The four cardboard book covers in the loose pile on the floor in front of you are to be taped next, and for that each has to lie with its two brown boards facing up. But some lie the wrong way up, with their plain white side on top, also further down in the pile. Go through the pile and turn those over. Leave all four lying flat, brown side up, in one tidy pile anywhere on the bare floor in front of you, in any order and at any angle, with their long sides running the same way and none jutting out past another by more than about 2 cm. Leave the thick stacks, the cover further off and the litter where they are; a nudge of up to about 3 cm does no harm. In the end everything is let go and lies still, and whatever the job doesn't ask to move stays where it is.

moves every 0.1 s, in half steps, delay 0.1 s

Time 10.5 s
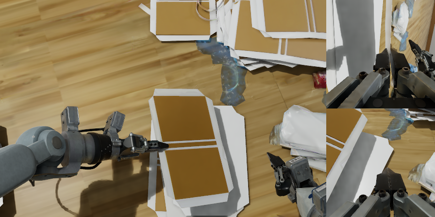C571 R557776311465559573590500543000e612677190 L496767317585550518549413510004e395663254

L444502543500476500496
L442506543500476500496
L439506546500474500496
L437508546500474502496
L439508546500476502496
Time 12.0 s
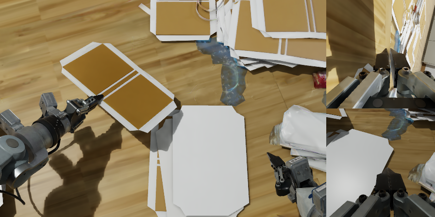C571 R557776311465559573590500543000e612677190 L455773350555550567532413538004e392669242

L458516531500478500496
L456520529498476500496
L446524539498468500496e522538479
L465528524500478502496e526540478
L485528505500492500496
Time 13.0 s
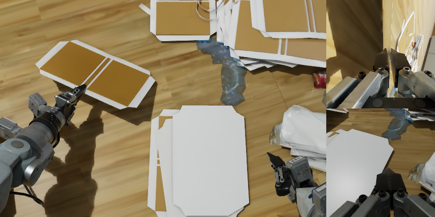C571 R557776311465559573590500543000e612677190 L444782359539550578522413544013e400679240

L487546482498498500512
L483560479498498500513
L483564481500498502507
L483564483
L485562483
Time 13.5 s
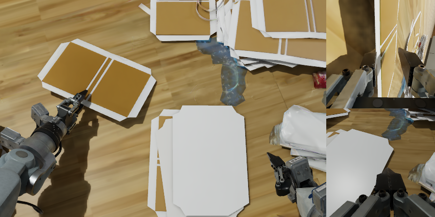C571 R557776311465559573590500543000e612677190 L443794356539549578521413544029e406685240

L478536476
L470514462
L466500451
L480496452
L489496458
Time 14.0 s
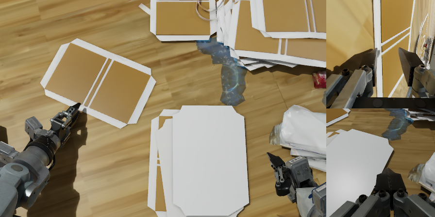C571 R557776311465559573590500543000e612677190 L437797347537550578522413545029e405686236

L496498475
L498474486e469488468
L498446489e449474457
L494454497
L508480499
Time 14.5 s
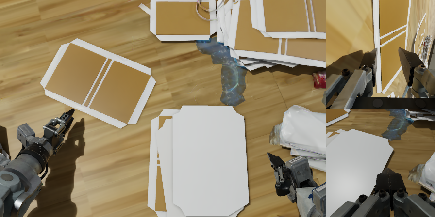C571 R557776311465559573590500543000e612677190 L435790344537550578522413545029e398683230

L509500495
L499504496
L496504497
L496504497
L496504497
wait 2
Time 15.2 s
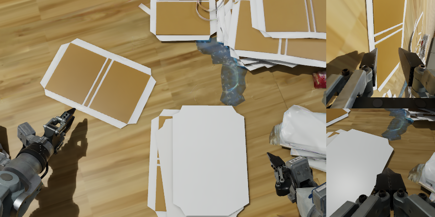C571 R557776311465559573590500543000e611677190 L436790343538550578522413545029e397682229

hold
hold
R481520505 L529494487498514500511
R464538508 L555486473500528500510
R466536506 L546484480500524500507
R472540507 L546486478500524500500
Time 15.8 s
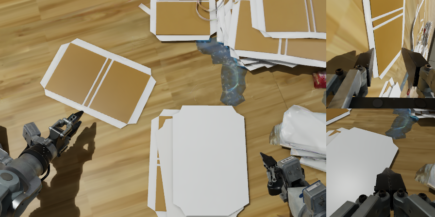C571 R552781312465559573590500543000e608681192 L443789340548550572528414542038e395680230

R472548511 L560484472500530500500
R475542506 L548486478500524498500
R485546504 L548484480502524498500
R487556504 L558486471500530500500
R487550502 L548488480500524500500
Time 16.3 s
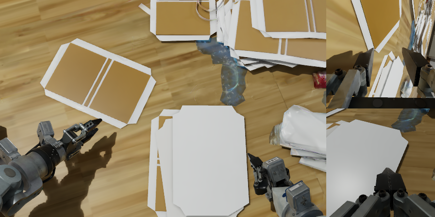C571 R547792314465559573590500543000e602688196 L457786332564551558537414534039e394678233

R496538499 L552486483502524500500e504500511
R502528500 L562488470500530500500e508500514
R502522498 L550484482500522498500
R500518500 L550484482500522498500
R498514502 L560488472500530500500
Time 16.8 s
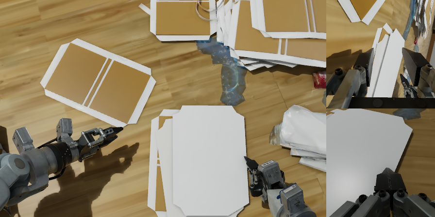C571 R548799314465559573590500543000e599691199 L469783326575551542544414525039e396677237

R496510499 L552490481500524498500
R496510499 L550490482502524498500
R496512499 L554496471500528502500
R496510501 L548492480500522500500
R496510499 L547492484500522498500e520488546
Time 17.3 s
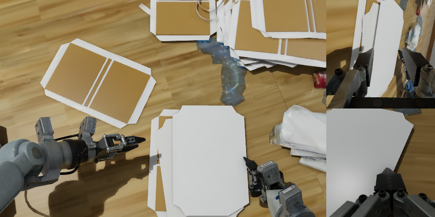C571 R548801314465559573590500543000e597692200 L484780320583550524548413514039e400677245

R496510499 L545500477500526500500e526488551
R496510499 L546500480502524502500
R496508499 L522502490500512502500
R496508499 L518506491500512500500
R496508497 L519508493500514500500e528494535
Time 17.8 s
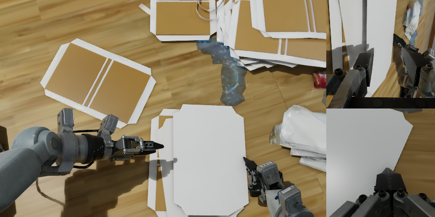C571 R547803315465559573590500543000e597693201 L493781315586550510550413505039e405675253

R497508495 L523508496500512500500e528492537
R497510495 L513508496502510502500
R497510495 L509508497500506502500
R497510493 L513504498500506500500
R497512493 L513504496500508500500
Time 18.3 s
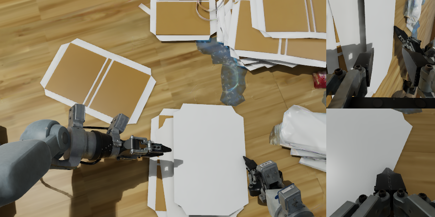C571 R547803315465558573590500543000e596693201 L498782314587550502550413501039e411675259

R497512493 L511506496500508500500e522490526
R497512491 L508504499e518488525
R498512489 L500506498
R498512489
R498512489
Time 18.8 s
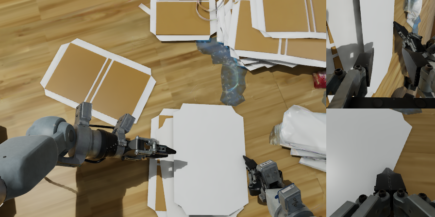C571 R547803316465558574590500543000e596693201 L500783313587550499550413500039e416675262

R498512489
R498512489
R498512489
R498512489
R498512489
R498512489 L502512498
R498512489 L505526497
R498512489 L504538490
R498512489 L499540492
R498512489 L497540493
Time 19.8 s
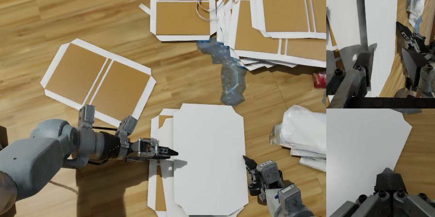C571 R547803316465558574590500543000e596693201 L501788313587549499549413499039e421678262

R498512489 L497540495
R498512489 L517532495
R498512489 L535524498
R498512489 L539514499
R498512489 L531512499
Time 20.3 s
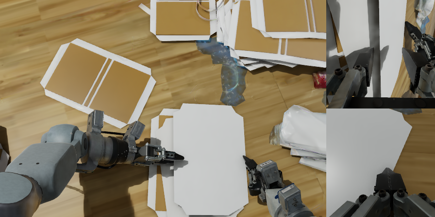C571 R547803316465558574590500543000e596693201 L508794312587549499549413499039e430683262

R498512489 L516510499
R498512489 L516504499
R498498489 L514478500500500502495
R498482489 L516450499500500500495
R515442493 L524428500501502496482
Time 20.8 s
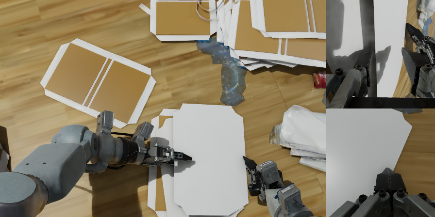C571 R547802314465559572590500543000e599691200 L510793313586552500552414500035e429682262

R534406502 L536428494501502496485
R546410506 L532452493501502496470
R544430504 L517476493499502496477e493482515
R549446498 L509492495498500498488e503486517
R533466500 L499502494500502502495
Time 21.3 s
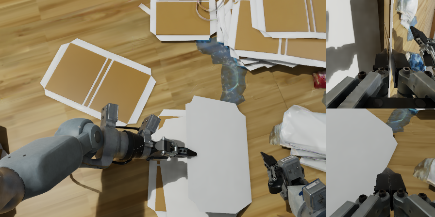C571 R559784314465559573590500543000e609682194 L515782313587549500549413500005e419675264

R533474500 L499502496500502502495
R543472497 L499504496500502502495
R538480501 L499504496
R512492502 L495484495
L490468496
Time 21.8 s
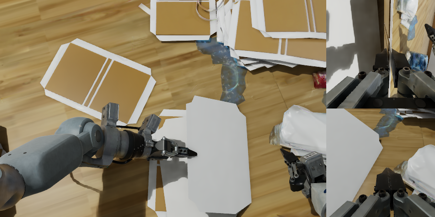C571 R566779314465559573590500543000e614676193 L515782312586550499550414499005e418673266

L494468499
L504468501e483472513
L504470499e485470514
L496476497
L496480497
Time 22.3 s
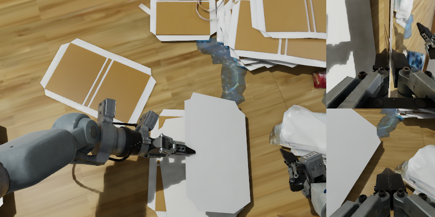C571 R566779314465559573590500543000e614676192 L513775312586550499550414499005e413667267

L500482498
L500482500
L500482500e494478511
L500480500e496476513
L500488498
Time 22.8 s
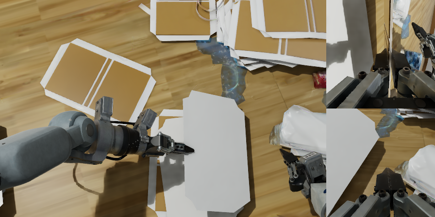C571 R566779314465559573590500543000e614676192 L513771312586550499550414499005e411664268

L502494498
hold
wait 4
L484476509513506508495
L468452521526514517496
L463432528529518517495
